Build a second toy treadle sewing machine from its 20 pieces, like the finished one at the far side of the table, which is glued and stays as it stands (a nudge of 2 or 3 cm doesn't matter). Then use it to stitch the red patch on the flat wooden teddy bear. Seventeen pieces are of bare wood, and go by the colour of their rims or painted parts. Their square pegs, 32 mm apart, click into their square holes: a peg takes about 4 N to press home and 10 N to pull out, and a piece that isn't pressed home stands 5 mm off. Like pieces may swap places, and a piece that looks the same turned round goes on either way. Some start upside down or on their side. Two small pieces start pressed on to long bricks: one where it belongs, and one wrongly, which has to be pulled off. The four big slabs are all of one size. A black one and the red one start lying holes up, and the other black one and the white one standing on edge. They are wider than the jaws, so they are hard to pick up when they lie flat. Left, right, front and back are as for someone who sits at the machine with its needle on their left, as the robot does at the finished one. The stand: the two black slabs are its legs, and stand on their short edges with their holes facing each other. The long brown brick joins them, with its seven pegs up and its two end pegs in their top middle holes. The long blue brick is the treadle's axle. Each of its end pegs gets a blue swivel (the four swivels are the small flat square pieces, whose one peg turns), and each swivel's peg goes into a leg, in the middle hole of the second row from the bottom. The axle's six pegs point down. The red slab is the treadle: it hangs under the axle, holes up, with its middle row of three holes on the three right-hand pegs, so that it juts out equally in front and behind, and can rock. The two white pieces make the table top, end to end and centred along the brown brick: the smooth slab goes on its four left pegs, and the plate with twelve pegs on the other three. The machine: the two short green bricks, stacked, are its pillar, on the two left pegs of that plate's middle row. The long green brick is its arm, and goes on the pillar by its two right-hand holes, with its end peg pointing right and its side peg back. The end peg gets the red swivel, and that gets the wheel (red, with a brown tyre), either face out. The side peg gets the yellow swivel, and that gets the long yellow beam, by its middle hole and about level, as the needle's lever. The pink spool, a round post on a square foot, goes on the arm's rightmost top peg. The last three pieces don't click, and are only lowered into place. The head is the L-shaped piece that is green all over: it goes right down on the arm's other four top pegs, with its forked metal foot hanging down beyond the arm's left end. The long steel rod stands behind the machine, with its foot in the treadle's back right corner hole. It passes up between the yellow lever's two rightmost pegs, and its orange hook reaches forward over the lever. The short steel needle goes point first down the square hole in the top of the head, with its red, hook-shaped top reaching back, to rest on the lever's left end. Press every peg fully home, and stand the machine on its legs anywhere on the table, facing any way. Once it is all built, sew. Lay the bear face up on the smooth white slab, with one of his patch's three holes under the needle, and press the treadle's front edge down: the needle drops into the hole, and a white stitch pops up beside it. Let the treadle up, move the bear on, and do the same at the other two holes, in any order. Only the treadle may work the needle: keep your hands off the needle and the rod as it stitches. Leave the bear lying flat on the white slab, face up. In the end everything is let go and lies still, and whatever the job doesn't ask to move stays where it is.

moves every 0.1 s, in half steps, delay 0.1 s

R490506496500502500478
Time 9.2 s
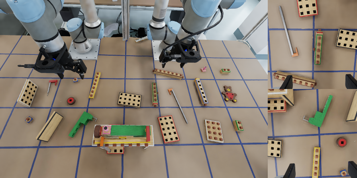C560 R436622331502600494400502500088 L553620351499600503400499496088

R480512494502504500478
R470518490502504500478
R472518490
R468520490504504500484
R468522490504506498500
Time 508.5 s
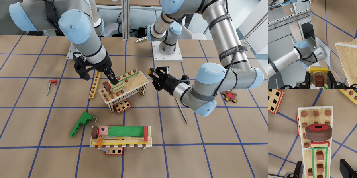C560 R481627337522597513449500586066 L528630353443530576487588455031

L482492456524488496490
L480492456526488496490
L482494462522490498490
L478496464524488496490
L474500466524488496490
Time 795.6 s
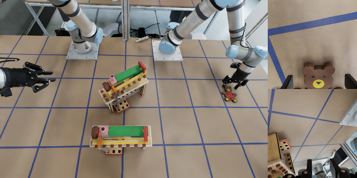C560 R409628338546570555455465582034 L690699368496597475599500484074

L500500500500500500460
L500500500500500500460
L500500500500500500460
L500500500500500500460
L500500500500500500460
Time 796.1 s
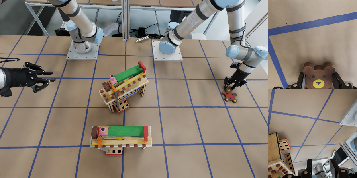C560 R409628338546570555455465582034 L690699368496597475599500484050

hold
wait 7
R510504502500504502466 L500488500
R518510506498510504466 L498476500
R526514510496514504466 L498464500
R528514510496514504490 L500460500
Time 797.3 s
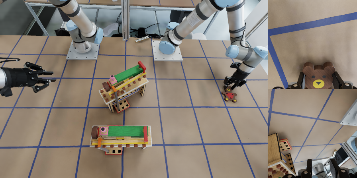C560 R410629339547570554457465583027 L690698368496597475599500484050

R530514510496516504473 L496456500
R530514510496516504488 L492454500
R532516510496518504500 L488452500
R532516510496518504500 L486450500
R534516512496518504500 L484450500
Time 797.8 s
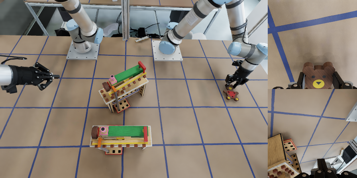C560 R414631340550572548465466587000 L689692368496597475599500484050

R534516512496518504500 L482450500
R530514510496516504500 L484458500
R528514510496516504500 L482458502
R526514508496514504500 L480458502
R528514508496514504500 L478456502
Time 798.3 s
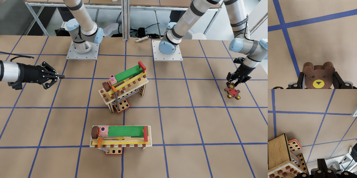C560 R418633342552574542474467591000 L686686368496597475599500484050

R528514510496516504500 L476454502
R528514510498516504500 L476454502
R528514510498516504500 L476454502
R530514510498516504500 L474454502
R526512508496514504500 L478458502
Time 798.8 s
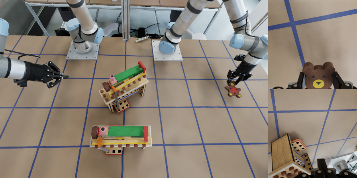C560 R422635343554576537482468593000 L683679368496597475599500484050

R526512508496514504500 L476458502500502500490
R526512508496514502500 L476458502500504500490
R528514510496514502500 L476456502500506500490
R528514510496516502500 L474456502500508500490
R530514510496516504500 L474454502498508500490
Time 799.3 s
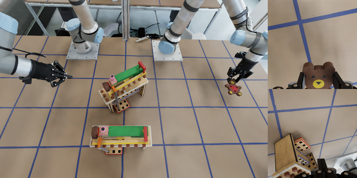C560 R426637344555578532489469594000 L679674369496597475598500483050

R530514510496516504500 L476452500498508500490
R530514510496516504500 L476452500498508500490
R526512508498514504500 L478456500500508500490
R526514508498514504500 L476458500500508500490
R526514508498514504500 L474460500500508498490
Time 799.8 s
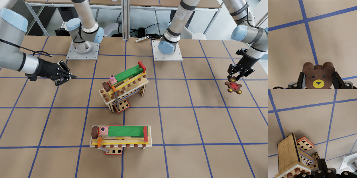C560 R430640346555579525498471596000 L675668369494597475598500478050

R526514510496516504500 L470460502500508498490
R528514510496516504500 L470458502500508498490
R528514510496516504500 L468458502500510500490
R528514510496516504500 L466460504500510500490
R528514510496516504500 L466460502500510500490
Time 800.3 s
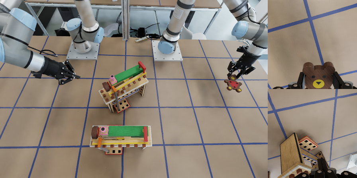C560 R434642347555581519507472596000 L671662370493597475597500474050

R526512510496514502500 L470462502500508500490
R526512510496514502500 L468466502498508500490
R526514510496514502500 L466470502498508500490
R528514510496514504500 L462472502498508498490
R528514510496516504500 L456474502500508500490
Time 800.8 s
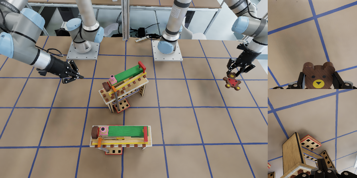C560 R437644348556582514514474596000 L667658370492597475595500470050

R528514510498516504500 L454474502500508500490
R528514510498516504500 L454474502500508500490
R528514510498516504500 L454476504500510500490
R526512508496514502500 L460478504500508500490
R526514508496514502500 L458482504500508498490
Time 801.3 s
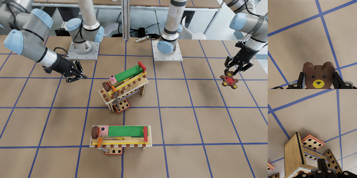C560 R442646350554583508523476594000 L659654370491597476594500466050

R526514508496514502500 L456486504500508498490
R528514510496514504500 L454490504500508500490
R528514510496516504500 L452492504500508500490
R528514510496516504500 L450492504500508500490
R528514510496516504500 L450492504500510500490
